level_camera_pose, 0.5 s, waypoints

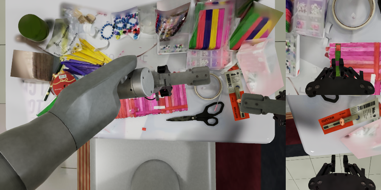R 328 610 -36, 0 100 0, 13 0 99, 17. L 55 684 42, 40 91 8, 12 4 -99, 7. Camera 706, -4 100 0, 100 4 0
R582653241500600500513500599017 L514671260540591508512504401007

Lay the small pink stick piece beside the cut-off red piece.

R582653241501600500513500599016 L514671260540591508512504401005
